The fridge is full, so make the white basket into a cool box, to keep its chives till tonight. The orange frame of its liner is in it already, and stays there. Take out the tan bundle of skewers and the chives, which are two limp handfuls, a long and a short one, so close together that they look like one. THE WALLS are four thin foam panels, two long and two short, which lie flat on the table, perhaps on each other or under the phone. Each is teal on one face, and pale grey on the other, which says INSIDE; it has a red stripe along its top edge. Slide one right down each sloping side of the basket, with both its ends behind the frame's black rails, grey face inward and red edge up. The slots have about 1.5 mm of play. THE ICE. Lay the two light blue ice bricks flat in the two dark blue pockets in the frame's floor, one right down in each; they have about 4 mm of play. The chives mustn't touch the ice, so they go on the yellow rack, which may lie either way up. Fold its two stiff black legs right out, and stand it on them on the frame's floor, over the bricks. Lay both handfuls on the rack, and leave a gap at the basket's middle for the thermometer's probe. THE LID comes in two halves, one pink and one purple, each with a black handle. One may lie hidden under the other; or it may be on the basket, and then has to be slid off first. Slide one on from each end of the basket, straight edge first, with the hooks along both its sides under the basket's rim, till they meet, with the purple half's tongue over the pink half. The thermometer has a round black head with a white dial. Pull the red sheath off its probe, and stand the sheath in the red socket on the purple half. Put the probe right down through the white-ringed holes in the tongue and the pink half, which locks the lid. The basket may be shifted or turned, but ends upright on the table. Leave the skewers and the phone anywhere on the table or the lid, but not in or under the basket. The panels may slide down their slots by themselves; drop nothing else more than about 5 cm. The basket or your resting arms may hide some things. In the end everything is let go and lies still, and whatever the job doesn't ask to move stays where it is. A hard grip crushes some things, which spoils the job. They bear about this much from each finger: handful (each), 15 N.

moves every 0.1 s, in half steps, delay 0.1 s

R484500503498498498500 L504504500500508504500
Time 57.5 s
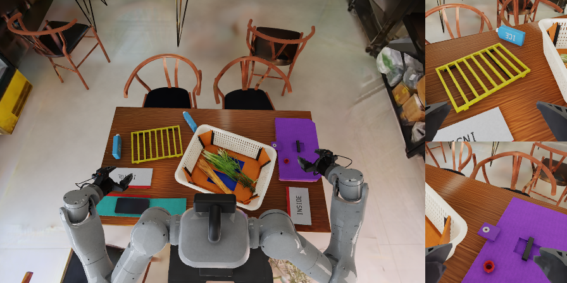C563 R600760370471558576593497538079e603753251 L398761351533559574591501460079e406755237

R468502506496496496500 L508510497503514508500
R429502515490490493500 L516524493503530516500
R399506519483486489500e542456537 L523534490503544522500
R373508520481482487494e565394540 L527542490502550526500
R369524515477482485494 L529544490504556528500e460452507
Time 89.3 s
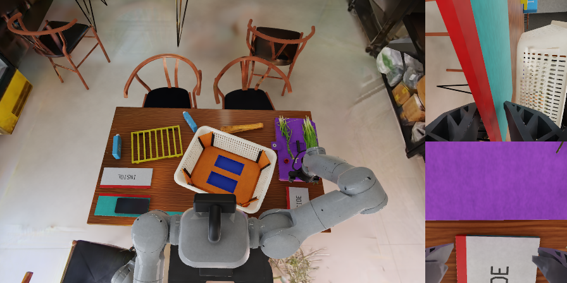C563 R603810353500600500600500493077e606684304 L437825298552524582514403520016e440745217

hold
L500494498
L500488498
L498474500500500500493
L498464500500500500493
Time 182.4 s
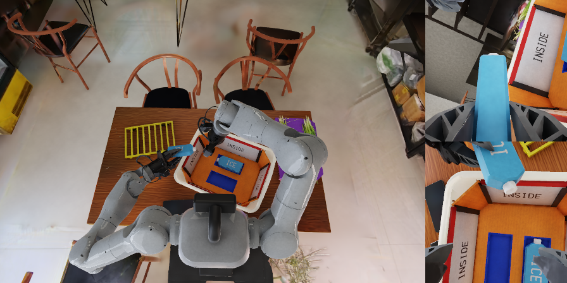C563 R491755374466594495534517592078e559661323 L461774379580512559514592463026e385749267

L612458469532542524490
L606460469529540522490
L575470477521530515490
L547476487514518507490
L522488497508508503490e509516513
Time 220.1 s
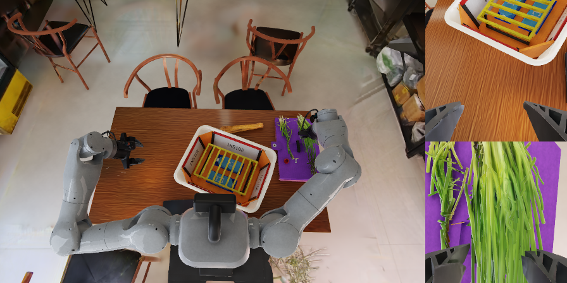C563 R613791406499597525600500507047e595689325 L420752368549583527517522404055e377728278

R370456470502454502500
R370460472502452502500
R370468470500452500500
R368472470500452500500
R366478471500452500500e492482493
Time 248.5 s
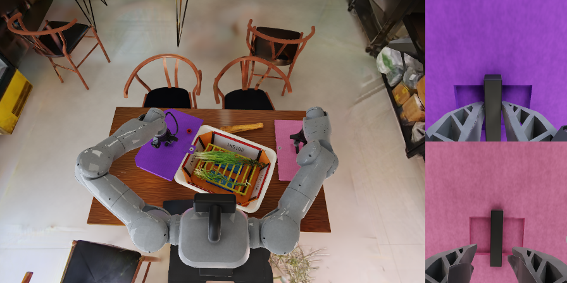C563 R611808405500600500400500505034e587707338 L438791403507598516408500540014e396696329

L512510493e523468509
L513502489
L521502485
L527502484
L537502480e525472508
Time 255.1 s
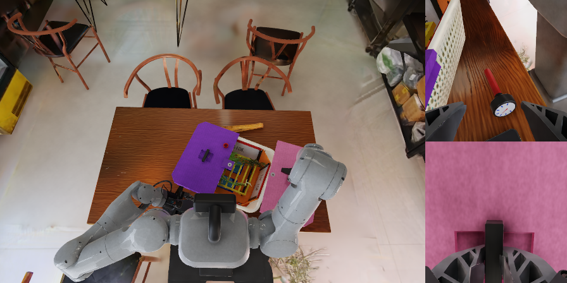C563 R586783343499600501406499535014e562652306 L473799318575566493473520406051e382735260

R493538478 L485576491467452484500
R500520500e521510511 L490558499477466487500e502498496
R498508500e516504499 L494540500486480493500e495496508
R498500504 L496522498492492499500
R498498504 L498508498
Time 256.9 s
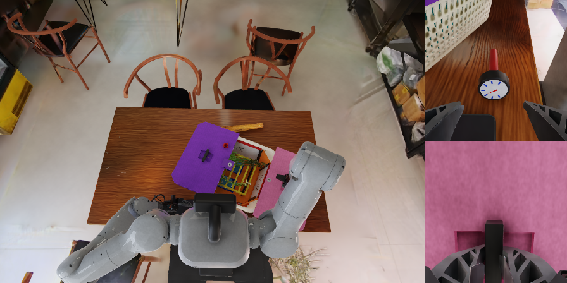C563 R583793341500600500408500540014e564655312 L470813317582557505506500400055e385736252

R471502510
R463502512
R457500515e488500505
R445500520e486500505
R433502524
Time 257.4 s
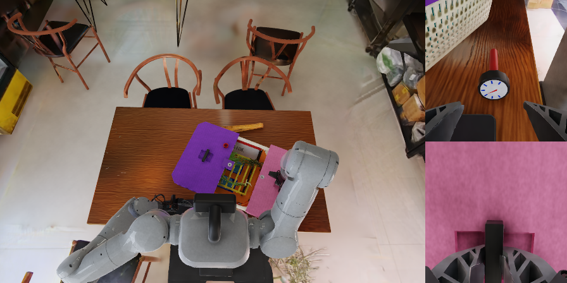C563 R574793344501600500409501541014e560655314 L470813317582557505506500400055e385736252

R430502529
R432500530
R434500530500498500514
R434502528e481506513
R434502528e483508515
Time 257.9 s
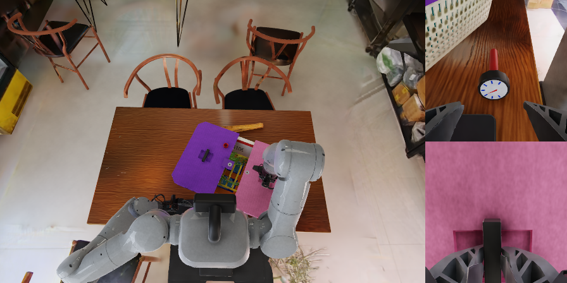C563 R557792352500600500409500541021e553656317 L470813317582557505506500400055e385736252

R428502527500498502490
R434502526500498500489
R435504524500498500494
R453504517
R469504510e499508510
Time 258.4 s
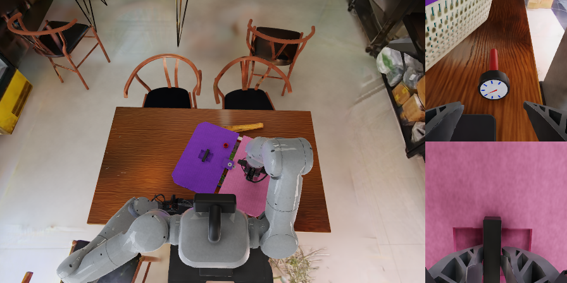C563 R541792359500600500409500541017e547658320 L470813317582557505506500400055e385736252

R478504507e503506510
R476502506
R488502503
R496502498
R498502498500500500514
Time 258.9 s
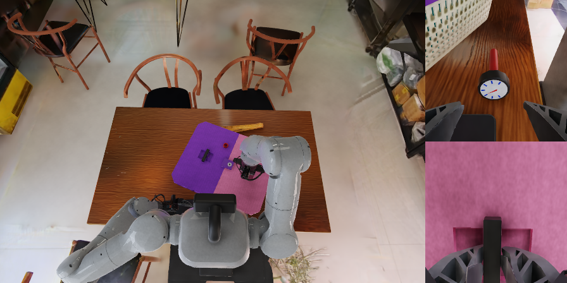C563 R537792361501600500408500540017e546659321 L470813317582557505506500400055e385736252

R500502498500500500514
R500502496498500500507
R500502496
hold
R502504498
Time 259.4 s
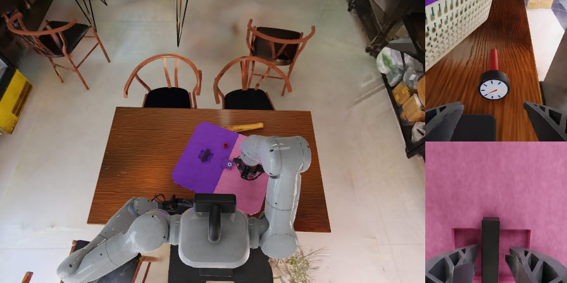C563 R536792360500600500408500540030e546659321 L470813317582557505506500400055e385736252

R502504498
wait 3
R500482500 L510506501
R500464500 L520512503
R498454502 L536522502500498500500
R498454502 L550530501
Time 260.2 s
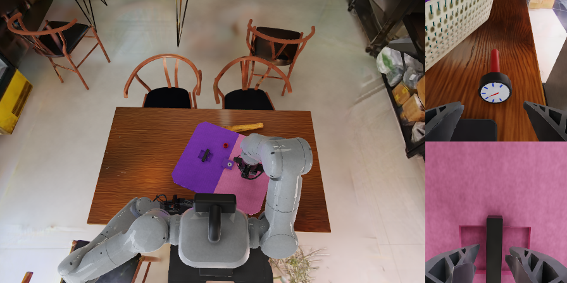C563 R537789360501600499408501540030e546657319 L473815317582557506507500400055e385738254

R498472502 L546524499
R496490502e514496493 L534518500
R496500498e512500499 L522514503
R496500498 L520512501
L512508501500500500469
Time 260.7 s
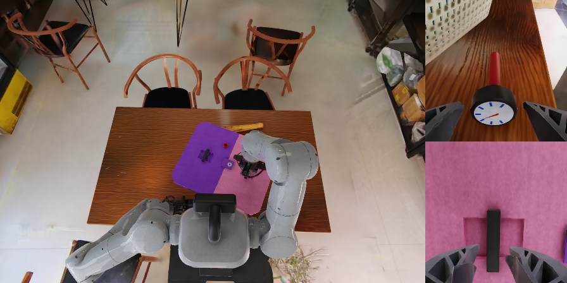C563 R537784360500600500408500540030e548655315 L482820317582557506507500400055e386744258

L504502502500500498469
L500500502500500500483
L500500500500500500486
L500500500500502500486
L500500500500502500486
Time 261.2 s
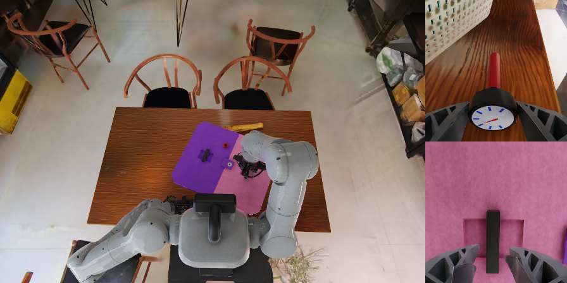C563 R537784360500600500408500540030e548655315 L483821318582557506508500400040e386746258

hold
hold
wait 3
R498492504498504506500 L498484498
R497486510495510512500 L496468498
R494470528488522525500 L476436502504510500490
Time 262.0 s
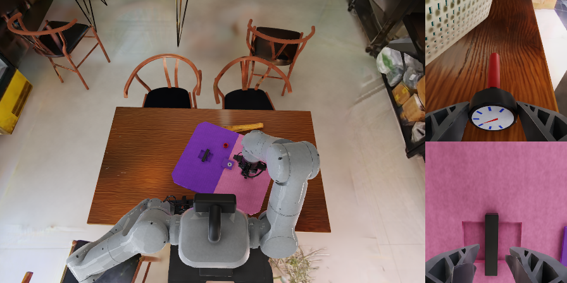C563 R536783360497600498409498541030e551655315 L482819318582557506507499400040e386744258

R490460539480532535500 L454414505508520497490
R491462549477538544500 L429408517514534501490
R489470551475540546500e589546536 L409412522516542505490
R493482553475542546500e597560540 L427410555523546513490
R487486551475540550500 L451406581527548518490e462450619
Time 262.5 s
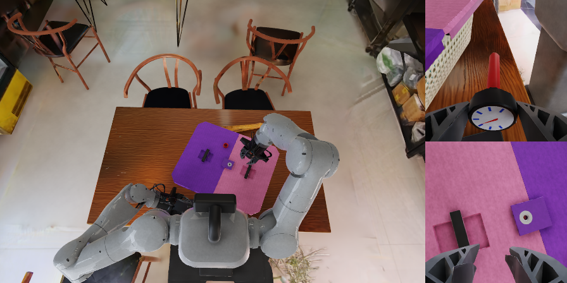C563 R532774369460590484430481569030e567662321 L467797319581557486479507403040e381732263

R489494549473540548500 L480402591537552522490e469434636
R493500549473540546500e590590526 L496406592546550523490
R493508547473540546500e595602518 L522418597552544525490
R485508549473542550500 L543432601556540526490
R487518547471540548505 L563448600554540527490
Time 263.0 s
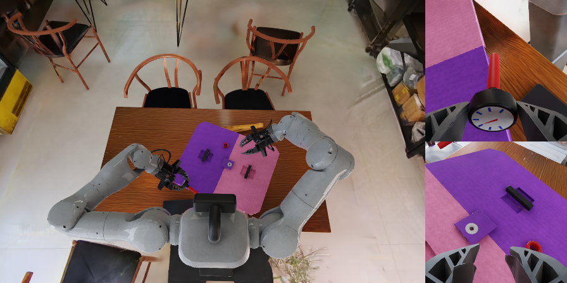C563 R528771382420559488470478593030e587683328 L466775342558579481437529428040e378715295

R491526545471540548505e549608511 L573458602554538527490e556422629
R493538541473538544500e543608507 L581468599552538529490e572440624
R492542539475536542500 L590470596548540527490
R494538524482524527500 L592472596546542529490
R497530512489514517500 L591474598546540531490
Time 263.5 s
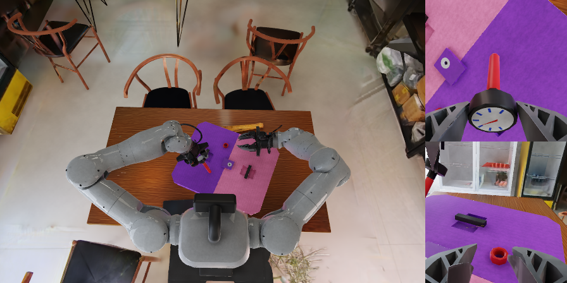C563 R525777393403522509508496600034e596706331 L485767368532595506409532472040e395695326

R499512508495506508500 L592474596544540533490e622468582
R500508502 L592472594544540533490e623484570
L590486586540538527490
L583498579536534528490
L545518543519518517490
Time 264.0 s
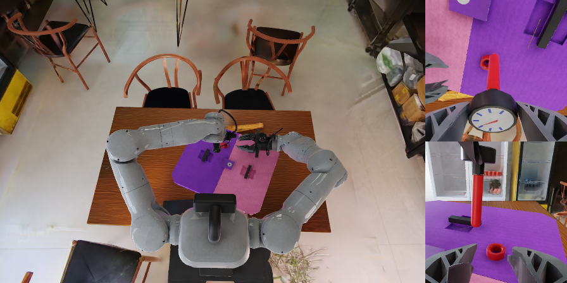C563 R525780394402517512512500599034e596711332 L507761393511592537401505516039e424687344

L515530509504504504490
L498522502e497520508
L502508498e496514506
hold
hold
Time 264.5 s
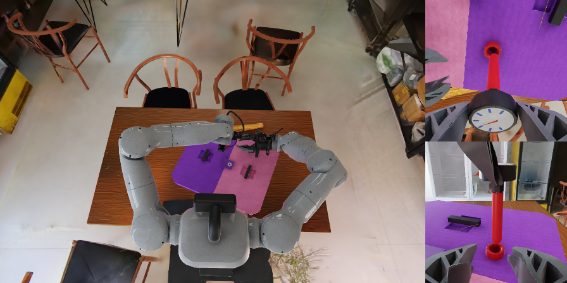C563 R525780394402517512512500599034e596711332 L511765397508591542402500521039e431689347

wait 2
R492500503 L502508498
R482502503 L502516498
R474504502 L502520498
R470506500 L500520498
R472506500 L500518498
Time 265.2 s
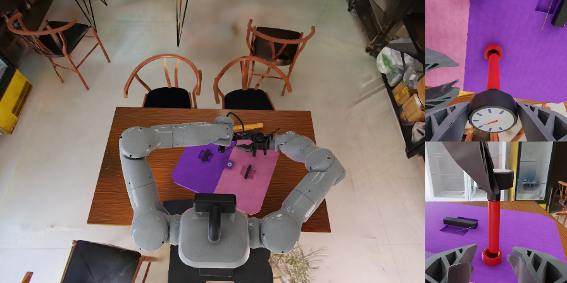C563 R521780395402517513513500599034e595711333 L511768397509590542402500521039e431690347

R476504498 L502520498
R486502497 L502518498
R494500496 L500518498
L500510498
L500506498
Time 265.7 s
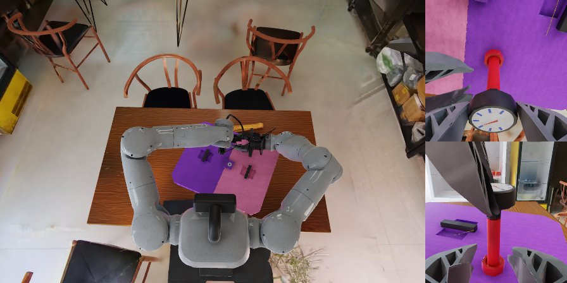C563 R517781395402517512513500599034e593711335 L511771396509590542402500521039e432692348

hold
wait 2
R490502501
R478502503
R468502502502500502500
R462504500
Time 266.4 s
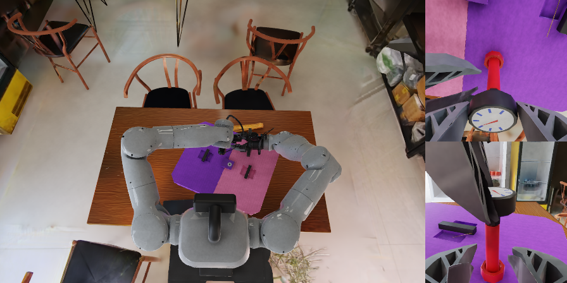C563 R514781396402517513513499599034e591711336 L511772396509590542402500521039e432692348

R468506498500498500490
R476506500498498500490
R490504501498500500470
R498502502500500500475
R500502500500500500488
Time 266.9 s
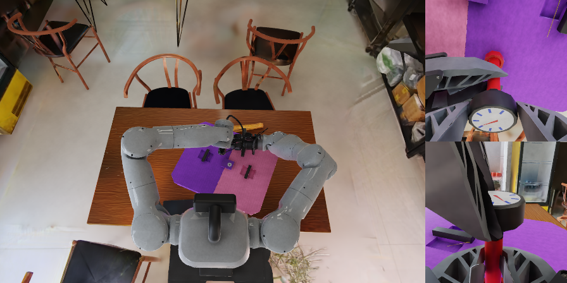C563 R508782396402517512512499599014e589711338 L511772396509590542402500521039e432692348

R500502502500500500488
R502500500500500500488
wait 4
L500492500
L500484500
L500462500
L502442502
L502428504
L502422504
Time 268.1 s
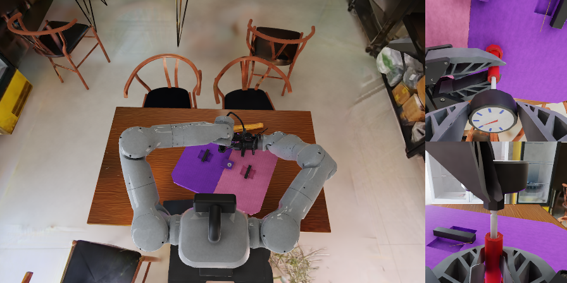C563 R508781396402516512512499599014e589711338 L511765396508591541402499521039e431689347

L504424494
L503430486
R500502500500500500518 L507460453
R500502500500500500518 L513488423
R500500500500500500513 L516504409
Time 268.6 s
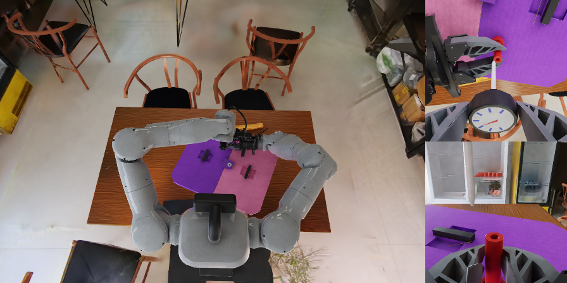C563 R508782396402516512512499599023e589711338 L512751389509590542402500520040e431682343

L514504411
R510498497 L513524425
R520498497 L510542439
R550496493500494494517 L504558466e518498503
R573492487499488486517 L501566486e516506507
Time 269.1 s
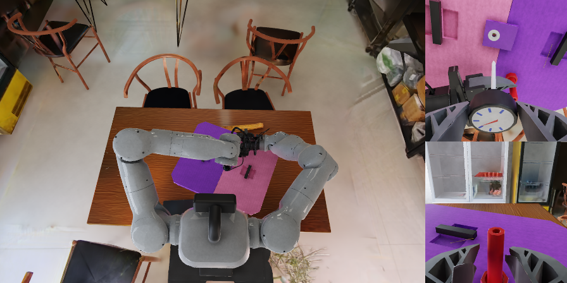C563 R512782395402517510510500599034e590711337 L516757371509590542402501521040e433680342

R585490488501484480533 L496554498
R585492486503480478525 L496542496
R562494494503486484521 L498522498
R540496499501492490510 L498508498
R518498499500496494505
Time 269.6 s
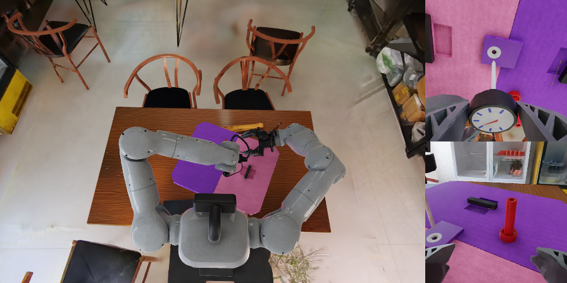C563 R529781391405532496496500600076e594708334 L516767370509590542402500521040e435682344

R506498502
hold
hold
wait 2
L500506500
L498512500496500500490
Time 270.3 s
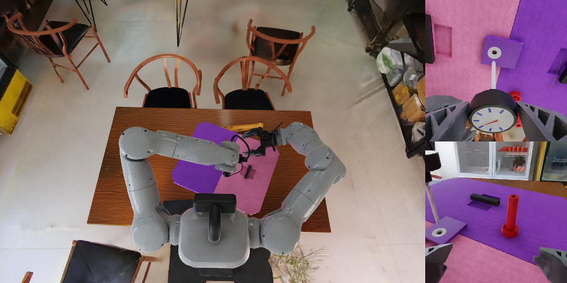C563 R531781391406534495495500600079e594707334 L516767370509590542402500521040e435682344

L498514498494500500490
L498512500494500500490
L498512500
L498514502
L498514502
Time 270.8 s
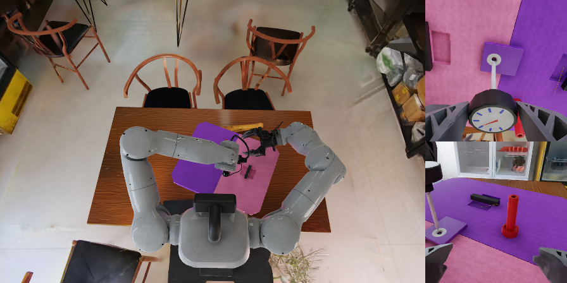C563 R531781391406534495495500600079e594707333 L515770370509592539402500522040e435683345

L500516500
L500516500
L500516498
L500516498
L500516498
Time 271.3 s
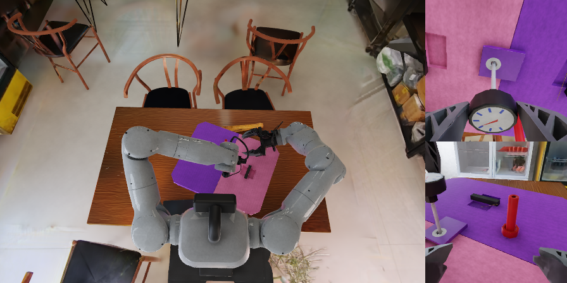C563 R531781391406534495495500600079e594707333 L515774370509592539402500521040e435685346

L500510500
hold
hold
hold
L500510500
L500520500
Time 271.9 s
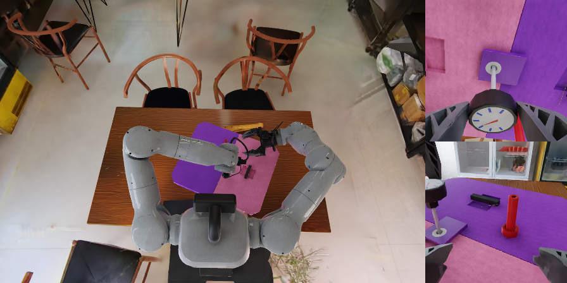C563 R531781391406534495495500600079e594707333 L515775370509592539402500521040e436686346

L498532498
L500540498
L498538498
L498534498
L500524500e499522508
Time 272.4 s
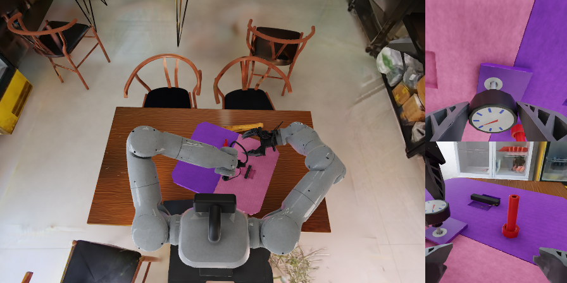C563 R531781391406534495495500600079e594707333 L515783370509592539402500522040e438689348

L500516500e499518508
L500506500498500498516
L498502500500500498516
L498500500500500500512
hold
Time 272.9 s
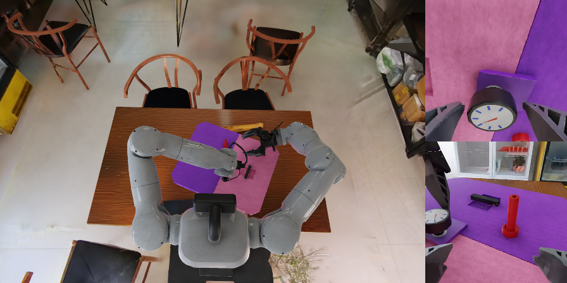C563 R531781391406534495495500600079e594707333 L515786370509592539402501522054e438692349

hold
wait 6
L500486500
L502472500
L490442505
L478420505
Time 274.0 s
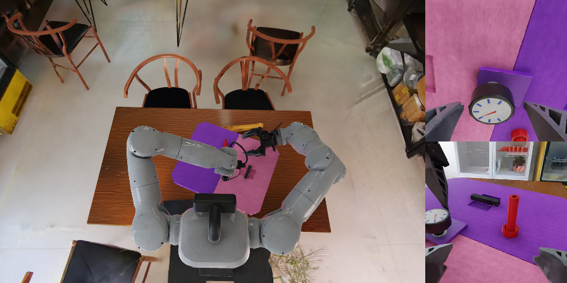C563 R531781391406534495495500600079e594707333 L514782370509592537402500522055e435691348

L439440510502500498505
L405472512502500498505e390510467
L385490511500498500506e377526458
L386494507
L386492509500500500506
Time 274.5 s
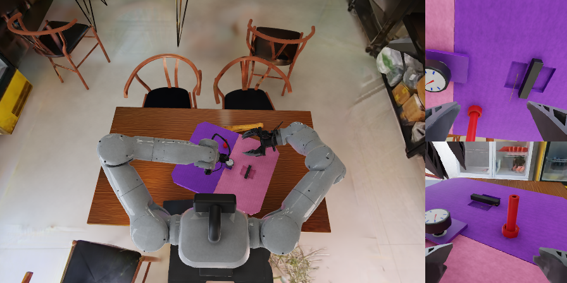C563 R531781391406534495495500600079e594707333 L494772373509592538402501521062e413690339

L386492509
L386492511500500500506e398554416
L388492511e410564410
L398492509500498498507
L404492508502498498506
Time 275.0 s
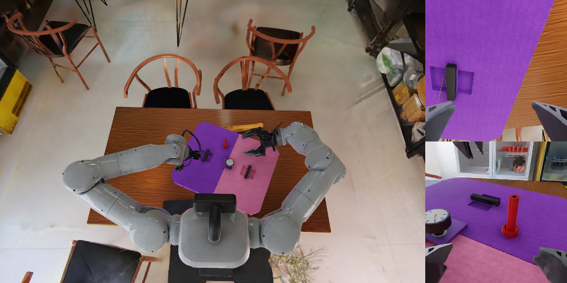C563 R531781391406534495495500600079e594707333 L464770376508592538403500522071e388700319

L432494506502498498505
L458498505
L482498503
L494498502
hold
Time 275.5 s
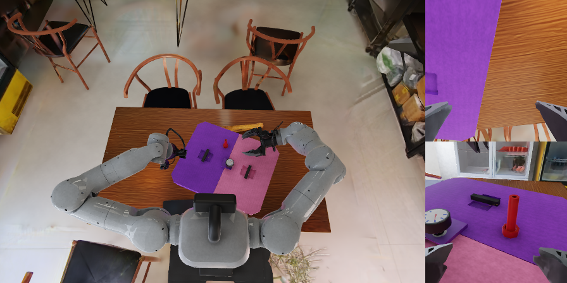C563 R531781391406534495495500600079e594707333 L451769377509592539402500521077e380707307

hold
hold
hold
hold
hold
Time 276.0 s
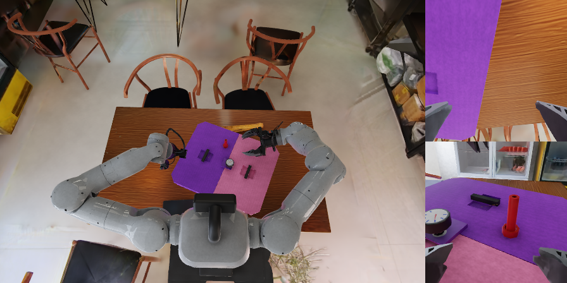C563 R531781391406534495495500600079e594707333 L451769377509592539402501521077e380707307

hold
hold
hold
hold
hold
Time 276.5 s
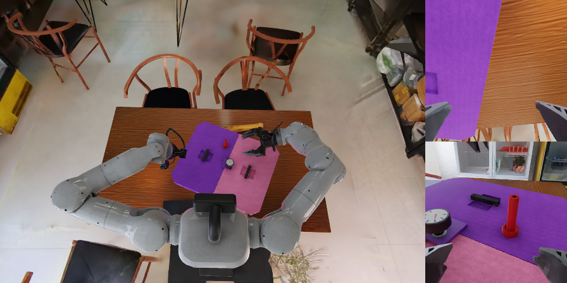C563 R531781391406534495495500600079e594707333 L451769377509592539402501521077e380707307

hold
hold
hold
hold
hold
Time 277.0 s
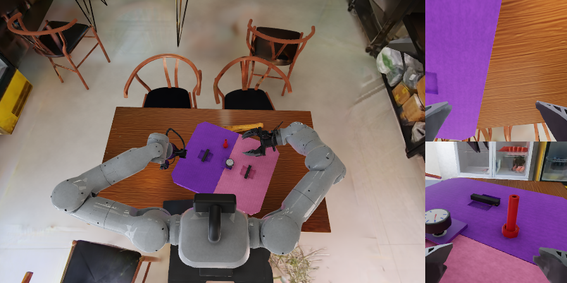C563 R531781391406534495495500600079e594707333 L451769377509592539402501521077e380707307

done
